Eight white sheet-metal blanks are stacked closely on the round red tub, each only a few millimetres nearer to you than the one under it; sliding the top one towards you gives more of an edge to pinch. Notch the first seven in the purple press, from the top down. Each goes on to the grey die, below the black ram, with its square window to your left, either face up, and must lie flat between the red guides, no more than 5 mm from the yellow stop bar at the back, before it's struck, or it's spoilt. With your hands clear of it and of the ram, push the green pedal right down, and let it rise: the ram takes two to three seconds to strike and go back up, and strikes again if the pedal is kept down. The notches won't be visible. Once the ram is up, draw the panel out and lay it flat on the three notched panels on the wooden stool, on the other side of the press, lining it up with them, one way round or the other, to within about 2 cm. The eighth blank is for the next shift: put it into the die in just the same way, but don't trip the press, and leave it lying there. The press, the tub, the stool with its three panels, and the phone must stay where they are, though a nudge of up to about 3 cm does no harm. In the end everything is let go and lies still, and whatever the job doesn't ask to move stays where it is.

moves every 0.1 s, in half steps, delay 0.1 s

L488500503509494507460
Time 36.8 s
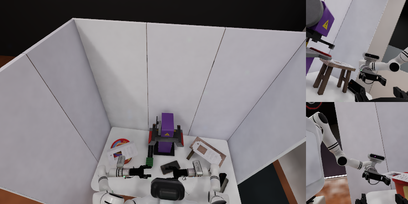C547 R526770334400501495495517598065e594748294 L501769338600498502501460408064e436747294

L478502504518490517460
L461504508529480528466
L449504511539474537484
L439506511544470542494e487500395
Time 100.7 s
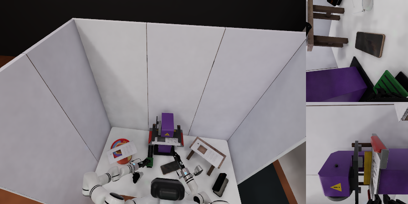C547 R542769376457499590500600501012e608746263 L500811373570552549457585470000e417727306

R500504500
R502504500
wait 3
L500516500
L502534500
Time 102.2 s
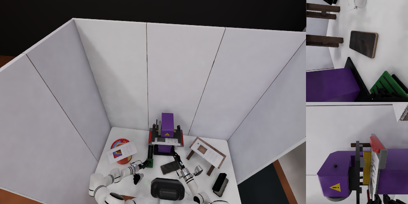C547 R542770376457500590500600500012e608746263 L501819373571551549458586471000e423733306

L484446495502496502519
L471438491504490502519
L453450472510478497515
L440464459515468493500
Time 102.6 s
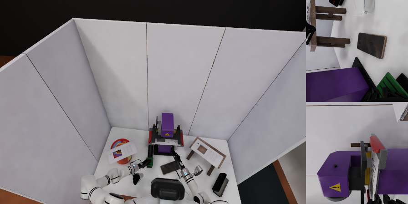C547 R542770376457500590500600500012e608746263 L499807371569549553460587473016e416729297

L416478441517456488500
L408466440523450484500e555538284
L393462443522450482500e574518311
L385458452525452484500
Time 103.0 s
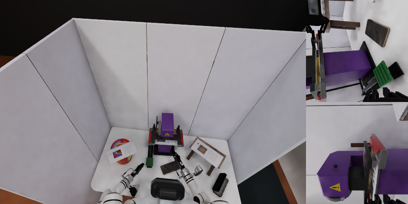C547 R542770376457500590500600500012e608746263 L483800360553533578475594477017e419736262

L378458459525452486500
L378456463523452486500
L381456466523454486500
L383456466523456488500
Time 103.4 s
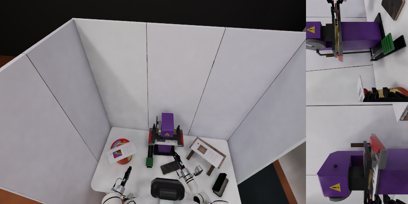C547 R542770376457500590500600500012e608746263 L459791352527513595491599489017e433736242

L404466484519466490500
L422472505515474493500
L452484526510486495500
L473492539504494498500
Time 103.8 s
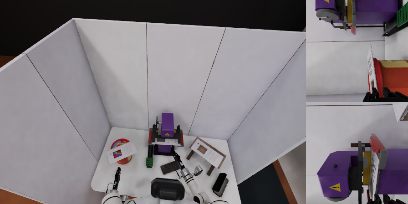C547 R542770376457500590500600500012e608746263 L441784351505500600500600500017e440738240

L488498525e505510510
L495498509e508504501
hold
L496500498
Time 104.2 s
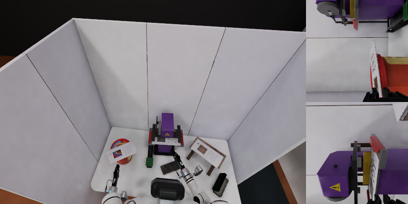C547 R542770376457500590500600500012e608746263 L440784354505499600500600501017e440740241

L496502498
L496502498
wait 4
R491500517 L506510518
R485500533 L515520537500498500500
